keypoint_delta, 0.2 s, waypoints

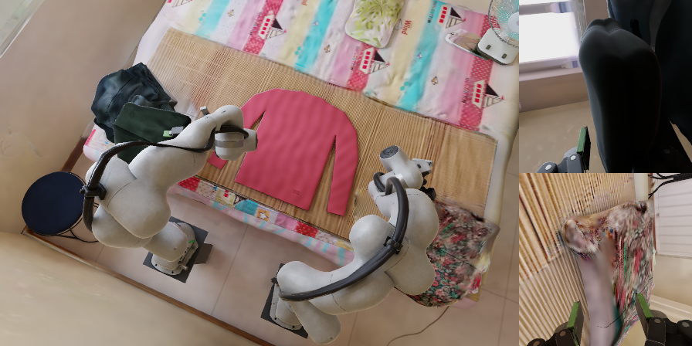R 683 1207 227, 64 65 -40, 56 -76 -33, 63. L -356 1022 444, -98 14 12, 14 99 -1, 43. Camera 1338, -1 96 28, 100 1 0

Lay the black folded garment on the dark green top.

R513552472534469476507458490 L518537532496466502506546502
